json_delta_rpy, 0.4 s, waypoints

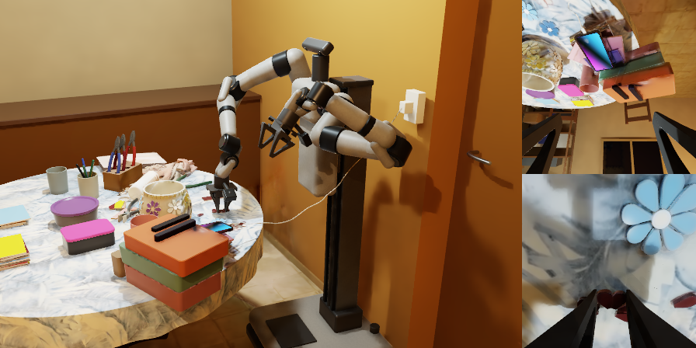R 346 -42 18, 2 0 -100, 100 5 2, 27. L 277 262 333, 59 1 -81, -3 100 -1, 89. Camera 797 1715 816, -31 -89 -34, -95 33 0

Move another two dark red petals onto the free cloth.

{"right": {"position": {"x": -1.1, "y": 0.5, "z": -0.1}, "rotation": {"roll": -0.2, "pitch": 0.6, "yaw": 0.0}, "grip": 0.45}, "left": {"position": {"x": 0.0, "y": 0.1, "z": 0.0}}}
